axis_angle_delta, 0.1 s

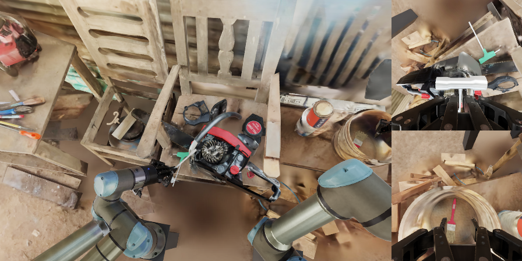R 585 -652 192, -8 9 -99, 27 96 7, 46. L 290 210 247, 44 -51 -74, 66 74 -11, 8. Camera 73 -1 1198, 39 14 -91, 18 -98 -8

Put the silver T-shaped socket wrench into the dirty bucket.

right rotation: -0.90 0.43 -0.09 0.1; gripper: 4.6
left position: 3.2 -3.5 4.3; rotation: 0.95 0.30 -0.11 4.1; gripper: 0.0
